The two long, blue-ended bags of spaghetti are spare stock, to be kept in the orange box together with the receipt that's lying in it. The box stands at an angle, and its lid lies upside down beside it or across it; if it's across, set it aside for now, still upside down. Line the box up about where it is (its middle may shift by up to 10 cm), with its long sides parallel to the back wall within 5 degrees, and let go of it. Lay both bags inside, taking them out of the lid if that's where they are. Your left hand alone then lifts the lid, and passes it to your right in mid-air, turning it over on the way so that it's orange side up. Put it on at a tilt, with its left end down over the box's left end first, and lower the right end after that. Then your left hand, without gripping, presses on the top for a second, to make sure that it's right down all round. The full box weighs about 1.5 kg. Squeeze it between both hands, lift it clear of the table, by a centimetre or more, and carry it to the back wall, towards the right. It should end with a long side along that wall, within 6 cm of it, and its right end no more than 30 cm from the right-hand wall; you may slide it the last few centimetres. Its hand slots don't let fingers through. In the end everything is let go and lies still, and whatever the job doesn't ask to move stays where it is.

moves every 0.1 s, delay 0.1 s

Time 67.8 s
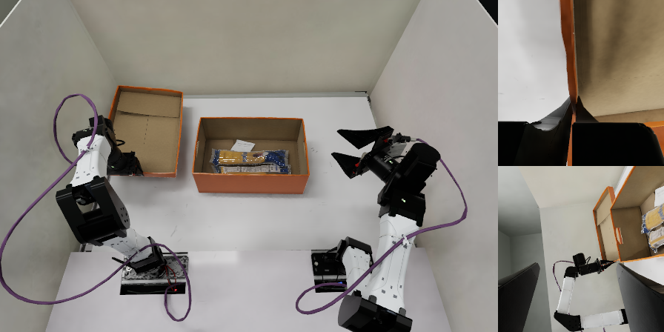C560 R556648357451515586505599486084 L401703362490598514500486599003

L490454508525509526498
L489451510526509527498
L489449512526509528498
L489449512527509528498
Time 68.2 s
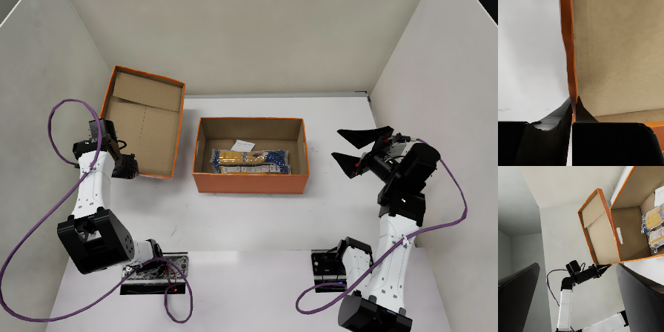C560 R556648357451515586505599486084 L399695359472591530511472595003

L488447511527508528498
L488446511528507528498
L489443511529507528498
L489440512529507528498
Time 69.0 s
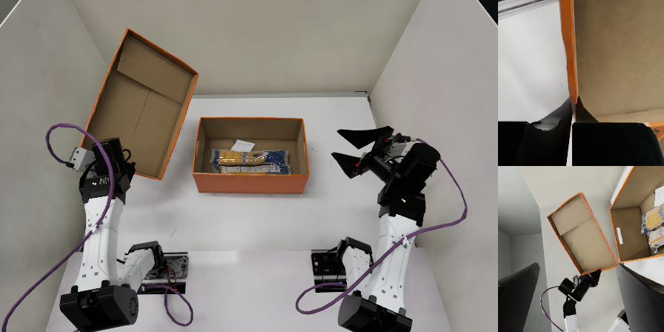C560 R556648357451515586505599486084 L397680355447559561542456579003

L493430507532504527498
L494427505532504527498
L497424504533504526498
L498423501533504526498
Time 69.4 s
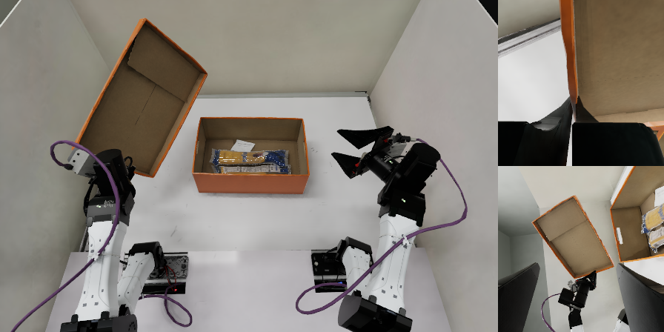C560 R556648357451515586505599486084 L396672354441535573558456569003

L500422498534503525498
L501421495534503525498
R498498499500499501500 L503420492535503525498
R497496497 L505418489535503524498
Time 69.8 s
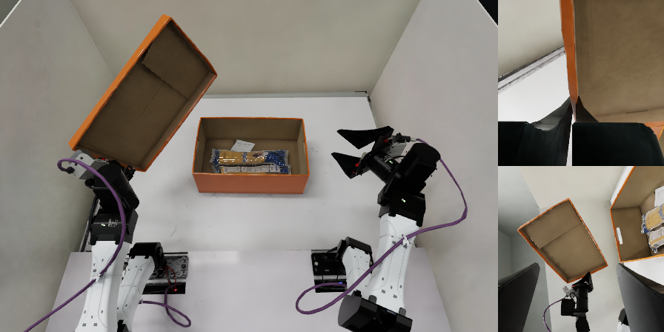C560 R556648357451515586505599486084 L397662353441508580572460557003

R497496497 L504428490530502517498
R491488489500494504500 L506428487530502517498
R484481481499489506500 L507428483531503517498
R477474472498483509500 L510429480532503518498
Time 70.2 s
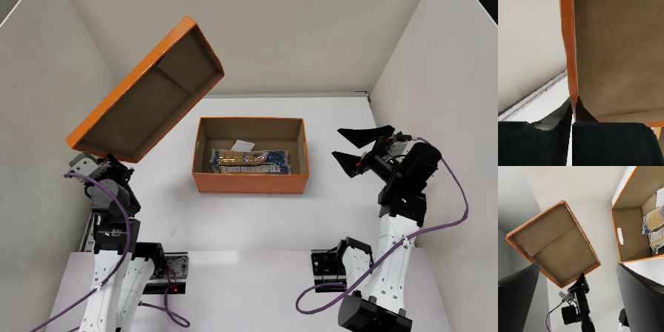C560 R556645356449513585506599488084 L398653352443486581580467550003

R472471467497480511500 L512428478532504518498
R474476467495480511500 L512430478531505516498
R473477466493479512500 L512431476530505516498
R473475464492478512500 L514433473530505516498
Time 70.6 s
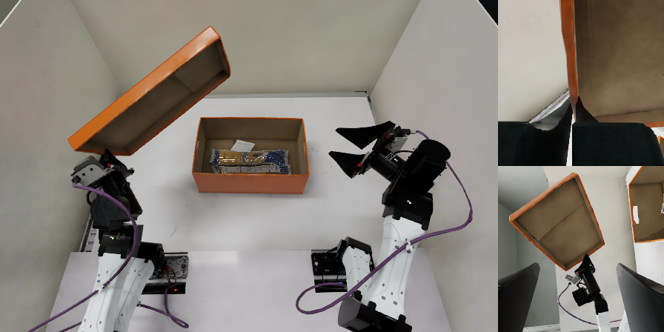C560 R549635348437508577502600492084 L400644350450467580586474543003

R474476464492478511500 L514436473529505515498
R474475463492477511500 L516438471529505516498
R476476463490477511500 L517438469529505516498
R478478467489478511500 L517440468529505515498
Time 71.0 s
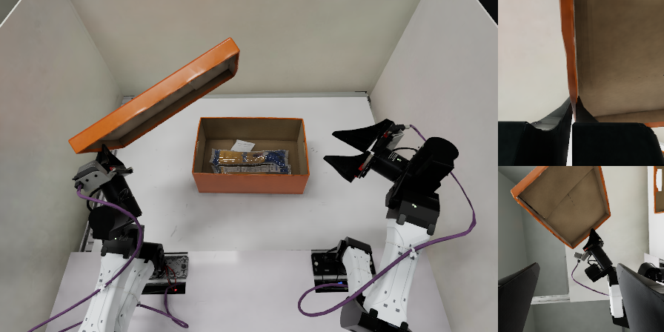C560 R542626338423503564498600492084 L403637348458451576590483539003

R480478467489479510500 L520438466530505517498
R481478467489479509500 L522437463531505520498
R486483474490483508500 L526437462532505522498
R490488482491487506500 L528438460532504523498
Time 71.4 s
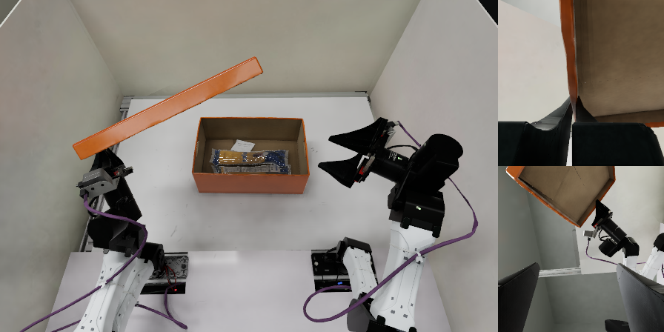C560 R536618329413500549493599488084 L408627345470433568594493534003

R495496491492492504500 L529440458532504523498
R497499495493494503500 L527444457531503521498
R499500498494496503500 L521451458528502517498
R499502499494496503500 L518456459525502514498
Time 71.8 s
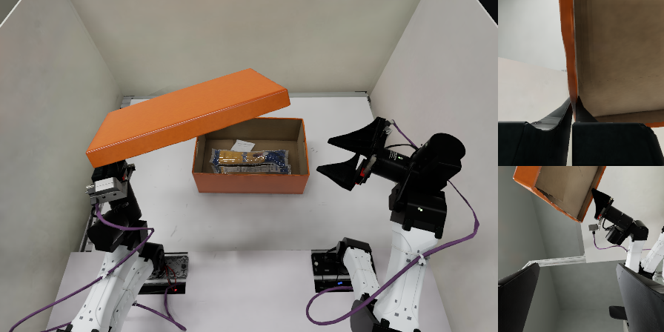C560 R535616327411499545492599486084 L416617341488418556595507531003

R499502500494497502500 L514461462523501511498
R499504500494497502500 L512465464521501509498
R499504500494497502500 L510467466519501507498
R499504500494497502500 L507469467518501506498
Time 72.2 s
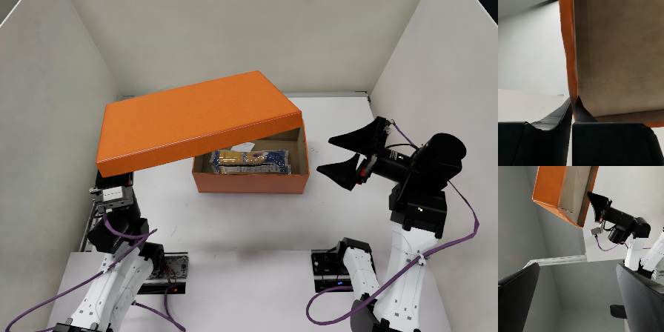C560 R535616327411499545492599486084 L420613338498412548594515530003

R499504500494497502500 L505471468516501504498
R499504500494497502500 L504471469516501503498
R499504500494497502500 L503471470516500502498
R499504500494497502500 L503470470516500503498
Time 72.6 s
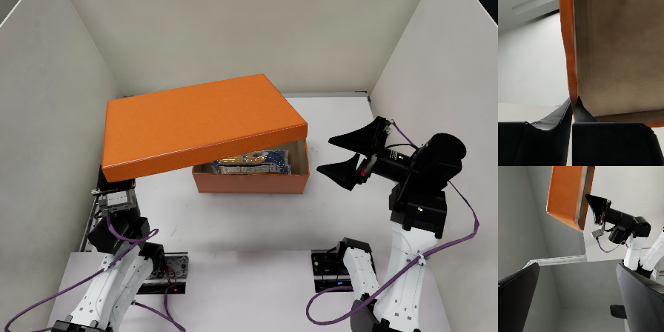C560 R535616327411499545492599486084 L423611336504410543594518530003

R499504500494497502500 L501472471514500501498
R500504501494498502500 L499472470514500500498
R500504502495499501500 L497472469514500499498
R500504502496499501500 L496472470514499498498
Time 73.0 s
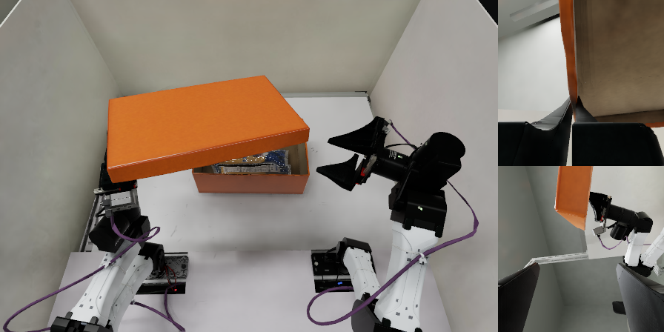C560 R535616327410499543491598484084 L424611336507410542593521530003

R500504502497500501500 L496473470513500498498
R500503501 L496474471512500497498
R500503500 L495474472512500497498
R500503500 L495474473512500497498
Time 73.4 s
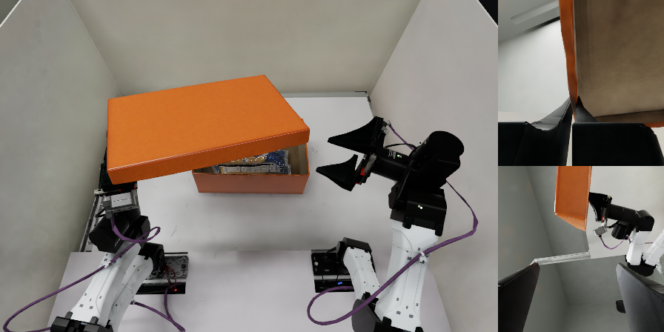C560 R535616327410499543491598481084 L424611336507409541593521530003

R500503500 L494474473512500497498
R500503500 L495474473512500497498
R500503500 L495474473512500497498
R500503500 L495475473512500497498
R501502501 L495475473512500497498
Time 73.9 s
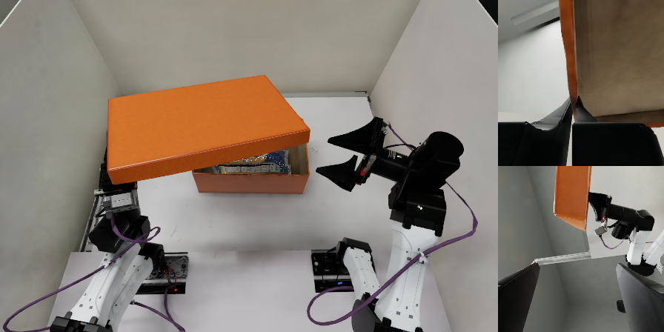C560 R535616327410499543490598481084 L424611336507409541593521530003

L495475473512500497498
L495475473512500497498
L495475473512500497498
L495477475511500497498
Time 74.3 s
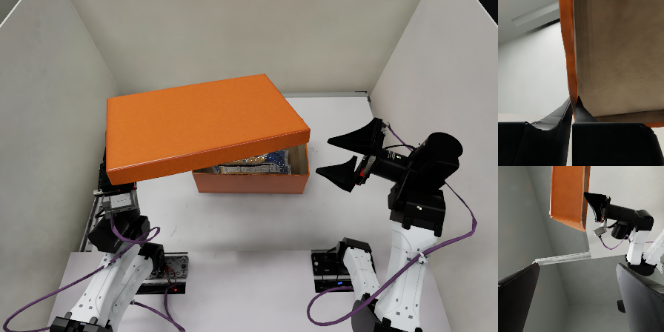C560 R535617327410499543490598481084 L424608334507408538593520531003

L496485481508500498498
L497494490503500498498
L498500498
L499501502
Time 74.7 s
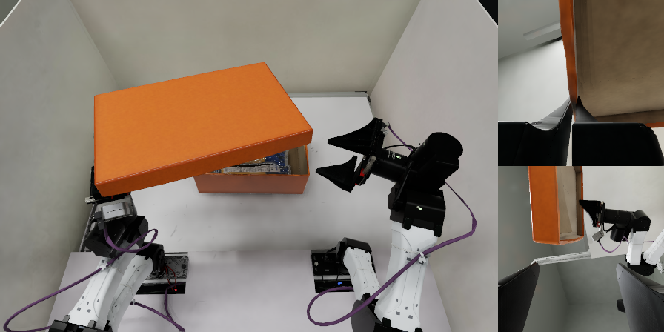C560 R535617327409499542490598481084 L423604328506405530593516532003

L499502503
L499502504
L498502504
L498502504
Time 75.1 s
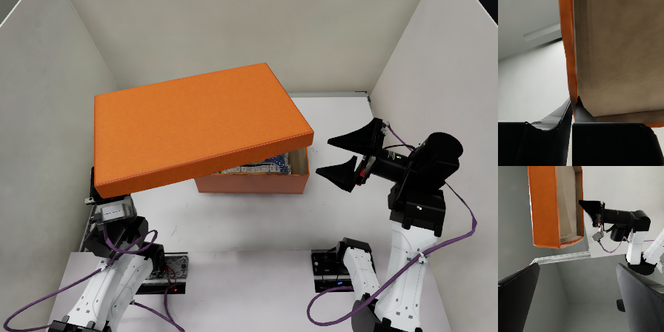C560 R535617327409499542490598481084 L423604328506405530593516532003

L498502504
R495490501502500498500 L498502503
R490479502504500495500 L499501503499499499498
R481473504505500494500 L499501502
R477475506506501493500 L499501502
R478485509504504494500 L499501503499500500498
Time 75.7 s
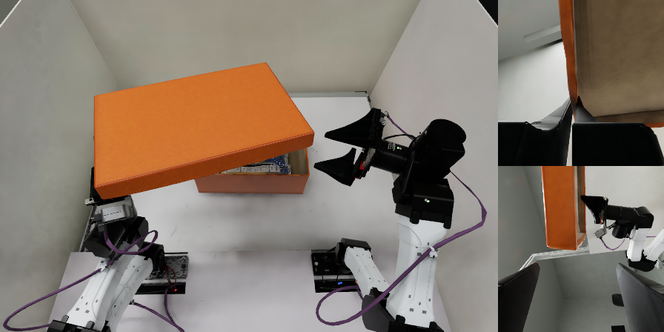C560 R530609326407501536495599484084 L423604327506404529593515532003

R487490511503507495500 L499502504
R490495512503508496500 L499502504
R491498511503508497500 L500502505
R489498507503506498500 L501502506
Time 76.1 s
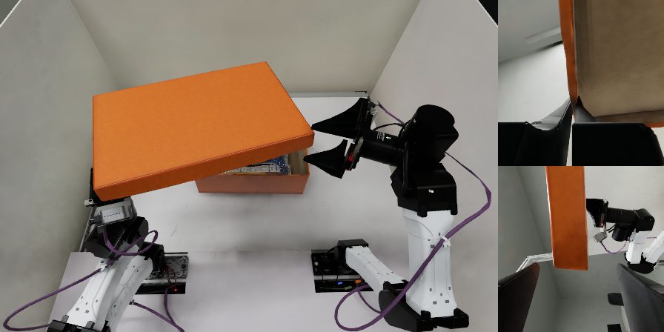C560 R525608329408504538498599484084 L423603327506404528593515532003

R490497506504505499500 L501503506
R492496507504505499500 L501503506497500500498
R493495508504505500500 L501503506497500500498
R496495507503504500500 L501503506497500500498
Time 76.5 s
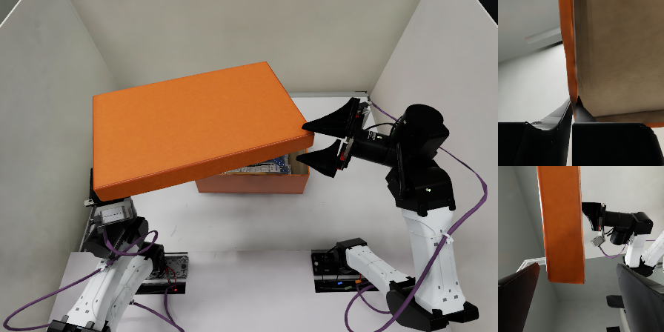C560 R522609330408506539499599484084 L423603327506404528593515532003

R496495506503504500500 L500503506497500500498
R495494505503503500500 L500503506497500500498
R495494503504502500460 L500503506497500500498
R497493501504502501460 L500503506
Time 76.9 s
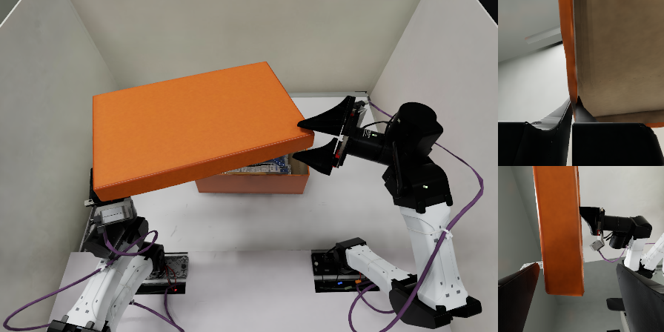C560 R520610332408507539500599483073 L423603327506404528593515532003

R500491501504503501460 L500503506
R501492500504503501460 L500502505
R501493499504502501460 L500502504
R500493499503502501462 L500501503
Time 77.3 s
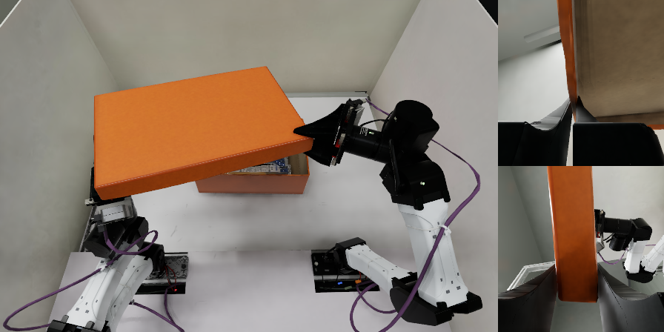C560 R520609333409507540500599483038 L423604327506404529593516532003

R500494498503502501462 L500502503
R500494498503501501463 L500502503
R501494498503501500490 L500501503
R501495498503501500490 L500501503
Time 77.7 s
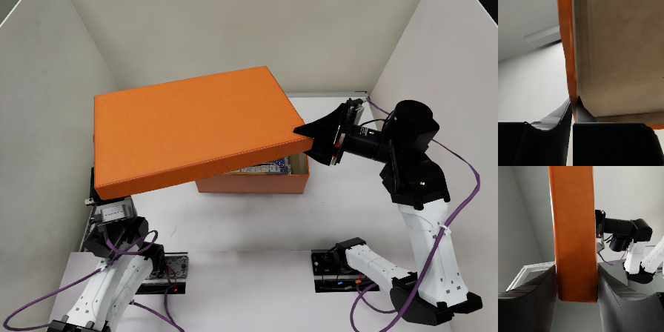C560 R520609333409506541499599484037 L423604328506405529593516532003

R501495498503501500490 L500501503
R501494498503501501490 L500501503
R501495498 L500501503
R501495498 L500501503
R501495498503501500490 L500501503
R501495498503501500490 L500502503
R501495498 L500501503
R501495498 L500501503
R501495498 L500501503
R501495498 L500501503
R500495498 L500501503
R500495498 L500501502
R500495498 L500501502
R500496498 L500501502
R500497498
R500497498
R500497498
R500497498
R500497498
R500497498
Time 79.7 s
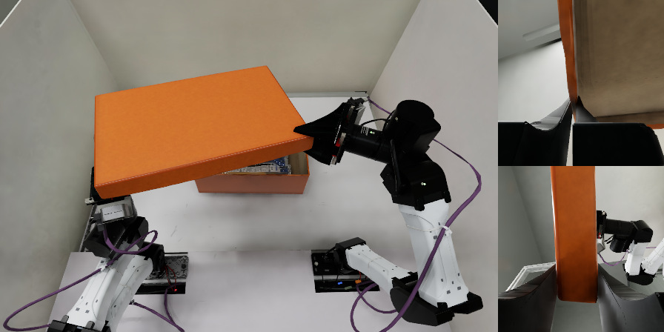C560 R520609333409506542499599485037 L423604328506405530594516532003

R500497498
R500498498
R500499498
hold
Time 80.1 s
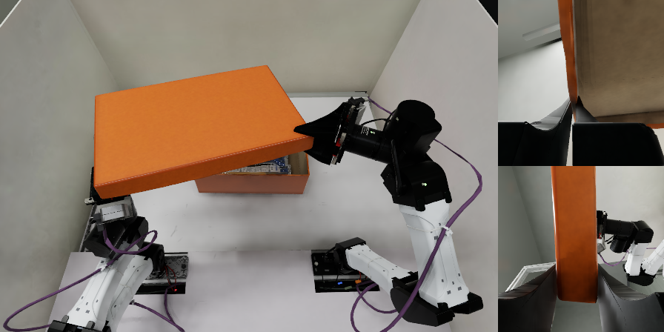C560 R520608333409506542499599485037 L423604328506405530594515531003

hold
L500500501500500500540
L500500501500500500540
L501501501499500500539
R500498498 L503501501499500501508
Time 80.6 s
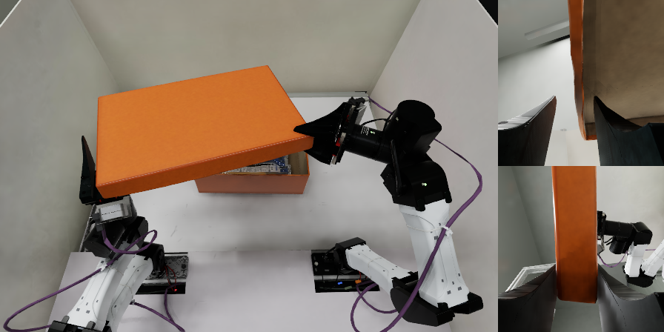C560 R520608334410506543499599485036 L422604328504405530594514532043

R500498498 L504501501
R500498498 L504501501
R500498498 L504501501
R500498498 L504501501
R500498498 L504501501
R500498498 L504501501
R500499498 L504506500
R500498498 L504510498
R500498498 L504524495
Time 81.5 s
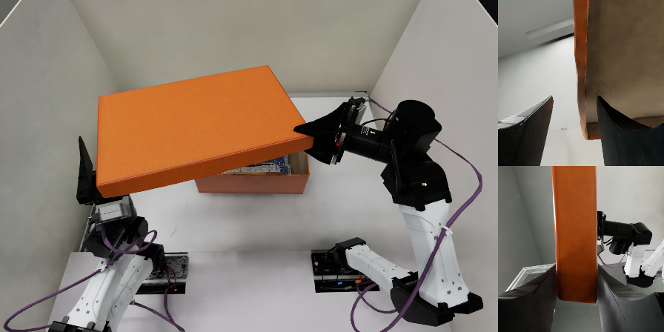C560 R520608334410506543499599485036 L422603327503405530594513532047

L504538493
L505551502494502503477
R500498499 L505555510490504503477
R500497499 L506540511491504503483
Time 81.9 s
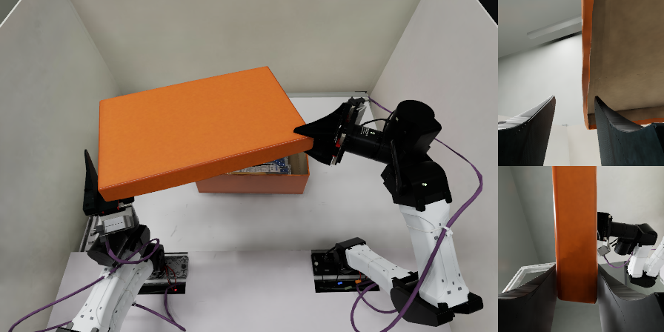C560 R520609333410506542500599486036 L421613324503405530594513532025

R500497499 L507539522486506504500
R500497500 L510542534481508505500
R500497500 L511542537480508506500
R502498500501501502490 L513547542476511506500
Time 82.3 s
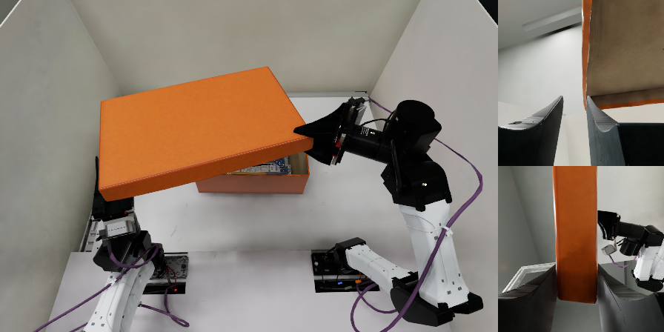C560 R520609333410506542500599486036 L421620327505407538594517529024

R505499502501501503490 L515548545474514505500
R505499502501501503490 L513542537478512504500
R512508508505503504490 L513545540476513504500
R518516515507505505490 L513548542474514505500
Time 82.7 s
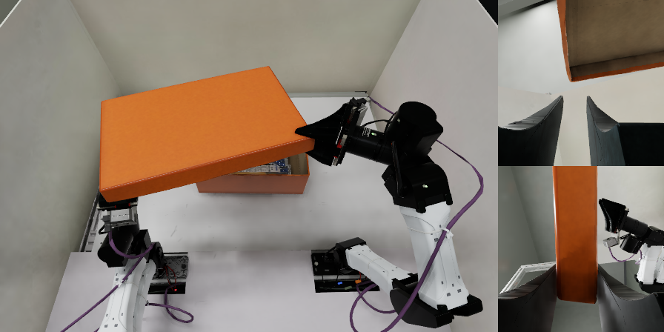C560 R521609333410505543499599488036 L423627335511415552595524518024

R520527522508507504490 L512549542472513505500
R519528524509507502490 L512550542472514504500
R515527522510506501490 L513545536474514503500
R512529521510505498490 L512540531477513503500
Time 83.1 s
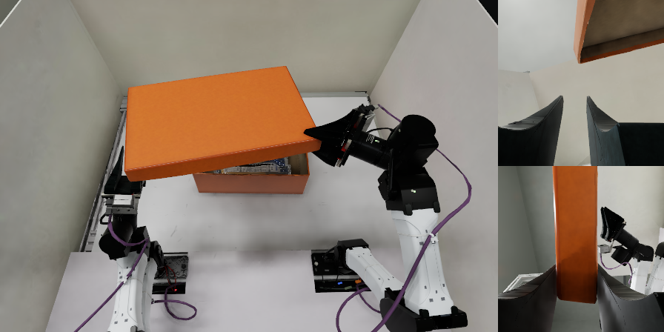C560 R528619341414501552497600492036 L424637345519429568595530505024

R510533521511506496490 L510535527478512503500
R510534522511507495490 L510530524480512503500
R508525517509506496490 L510521516486510503500
R508527519508507495490 L510521515486511503500
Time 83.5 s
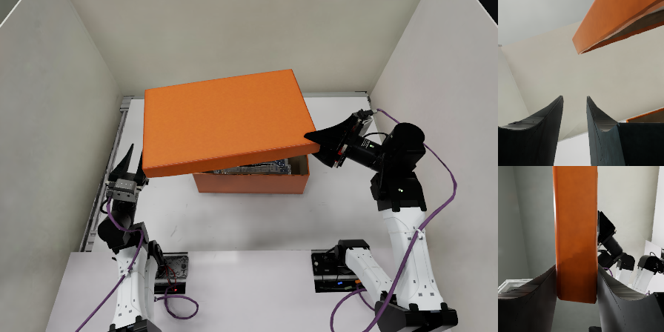C560 R530630346417502555501600498036 L424644353525443578595531493024

R508528521509508495490 L509522515486511503500
R510538526508510494490 L507522517484511503500
R509531523506509495490 L508519513487509503500
R510530524507510495490 L509519512487510503500
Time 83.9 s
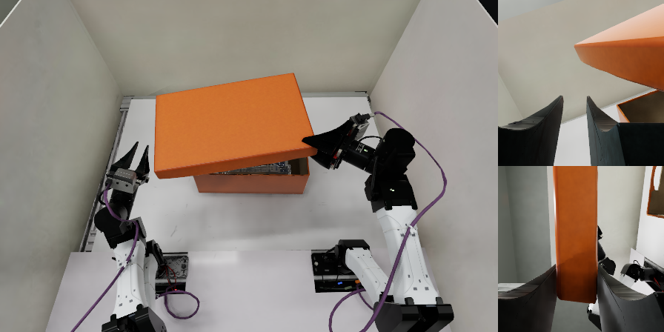C560 R531640350419504559506600502036 L424649358531455584593531482024

R510530524508510494490 L508520512486510503500
R511537527508510494490 L506521515485511503500
R511543526506510494490 L504526519480513503500
R510544524506510495490 L505530520478514503500
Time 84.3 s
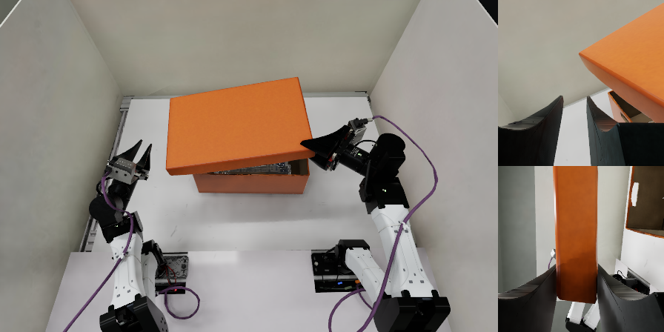C560 R533650356423506563512599506036 L424654362537467587591529472024

R508531518506508497490 L506523513483512503500
R506523512506506498490 L507524512483514504500
R505516508506504499490 L505525512482515504500
R504512506506503500490 L502523515480516505500
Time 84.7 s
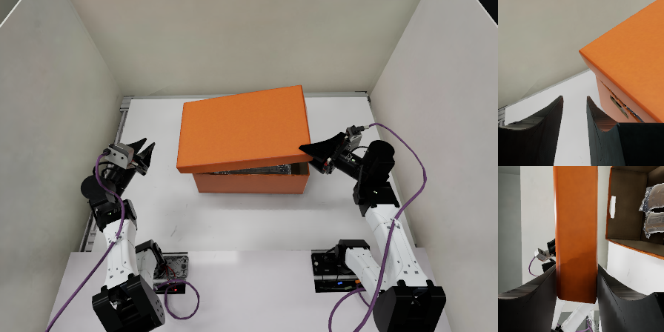C560 R534660359426508567516598507036 L424659368546484587588523458024

R504510505504503500490 L502523515479517504500
R504504504504503501490 L505522508483515503500
R504501504503503501490 L505521504484515502500
R504502504502503501490 L506515501485515502500
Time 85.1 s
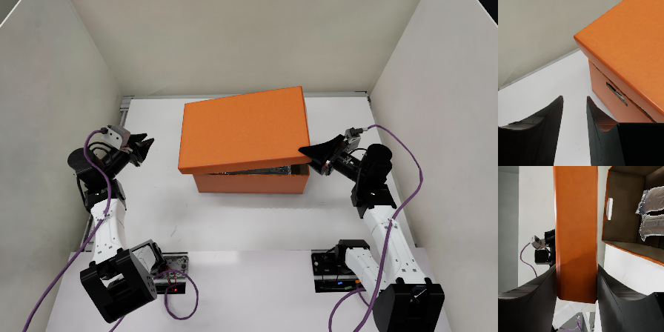C560 R534662359427506568517598509036 L422663374555501584583514446024

R504502503 L505510501489513502500
R504503503 L505509500488513501500
R504503503 L507510497488512501500
R503503503 L506506497490512501500
